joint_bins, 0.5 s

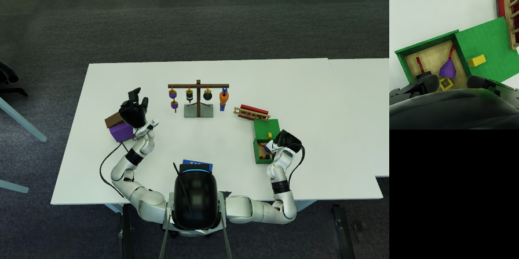R joints 5 -66 -13 -19 -20 48 23, 287 -348 93, 37 29 -89, 89 -39 24, 36, tips -30 64 129, -30 107 124, -56 44 53. L joints -50 55 -35 -11 -3 49 63, 405 198 302, 96 -27 0, 6 22 97, 47, tips 27 55 123, 31 114 125, 53 41 49. Camera -126 -10 995, 48 1 -88, 0 -100 -2

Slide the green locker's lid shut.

62 104 179 196 134 55 145 111 128 128 128 128 128 128 128 128 128 128 128 128 128 128 128 128 120 128 128 128 128 128 128 128 128 128
